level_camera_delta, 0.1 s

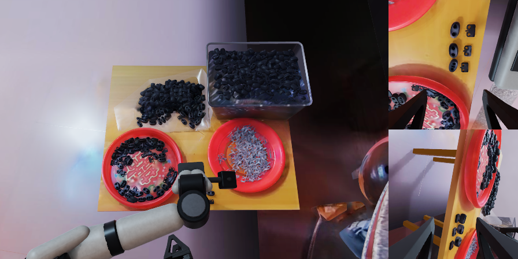R -60 924 24, -32 53 79, -19 -85 49, 45. L -11 878 163, 0 100 2, 7 2 -100, 60. Camera 980, -1 93 36, 100 1 0

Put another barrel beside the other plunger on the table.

R500500500500500500499 L498500497498499500501
